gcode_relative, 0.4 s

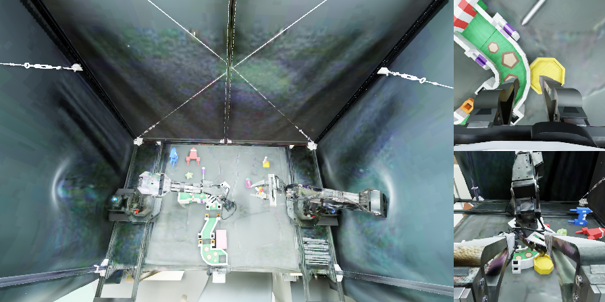R 33 -134 260, 1 99 -16, 100 -1 2, 31. L 61 54 68, 15 15 -98, 72 -70 1, 28. Camera -234 9 1226, 45 -1 -90, 2 -100 2

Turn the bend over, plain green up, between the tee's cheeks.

T1 G91 G1 X-0.7 Y-0.1 Z0.7 A0.0 B0.1 C-0.1 S31.6
T2 G91 G1 X-0.6 Y0.4 Z-0.3 A0.0 B0.0 C0.0 S28.1
